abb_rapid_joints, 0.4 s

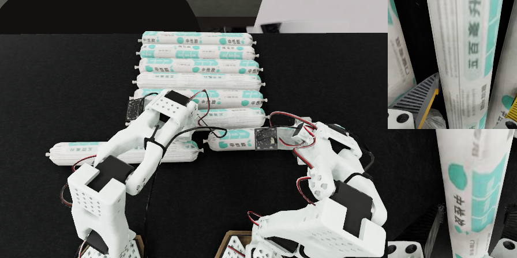R joints 30 6 31 35 33, 206 -236 24, 28 -16 -95, 96 1 29, 51. L joints 22 25 -5 58 25, 244 -8 28, 18 -9 -98, 98 -9 19, 63. Camera 31 -8 455, 43 -3 -90, -1 -100 2
T_ROB_R: MoveAbsJ [30.4,5.6,30.9,34.9,33.5], vmax, fine, tool0;
T_ROB_R: g_MoveTo 51.1;
T_ROB_L: MoveAbsJ [22.0,25.4,-4.7,57.7,25.3], vmax, fine, tool0;
T_ROB_L: g_MoveTo 63.1;

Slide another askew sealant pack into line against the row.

T_ROB_R: MoveAbsJ [27.8,5.2,32.6,33.8,32.0], vmax, fine, tool0;
T_ROB_R: g_MoveTo 24.7;
T_ROB_L: MoveAbsJ [18.7,16.8,0.0,56.9,25.6], vmax, fine, tool0;
T_ROB_L: g_MoveTo 64.5;
